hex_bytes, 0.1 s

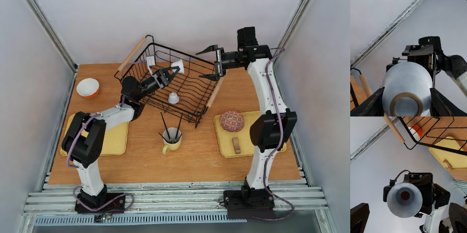R 83 622 575, -92 36 17, 15 71 -69, 81. L -9 625 560, 86 -29 43, 10 -72 -69, 44. Camera 951, -2 87 49, 100 2 0

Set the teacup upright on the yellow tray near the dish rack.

7F27F682180A7F98071C6800800800800800800AC0
